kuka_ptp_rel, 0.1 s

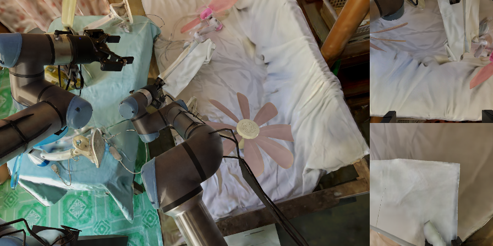R joints 127 -11 55 -171 -127 -33, 742 140 -29, 73 -20 -65, -51 46 -72, 21. L joints 69 -81 115 -176 -115 19, 608 162 402, 51 -65 -57, 79 62 0, 88. Camera 133 -114 1030, 37 10 -92, 12 -99 -6

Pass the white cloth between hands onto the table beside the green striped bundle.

R: GRIP(0.0)
L: GRIP(87.4)
